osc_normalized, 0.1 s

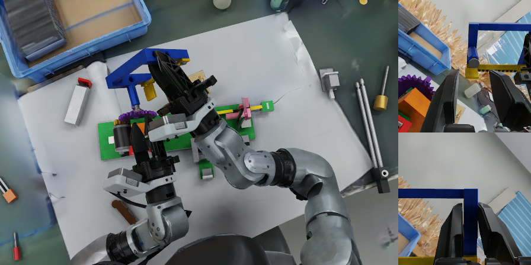R 368 4 306, 84 36 40, -7 -68 73, 14. L 299 60 213, 100 -3 8, -7 -68 73, 33. Camera 155 4 824, 17 -5 -98, -30 -95 0

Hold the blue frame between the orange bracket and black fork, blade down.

[0.000, 0.000, 0.000, 0.000, 0.000, 0.000, 1.00, 0.012, 0.000, 0.005, 0.000, 0.000, 0.000, 0.17]
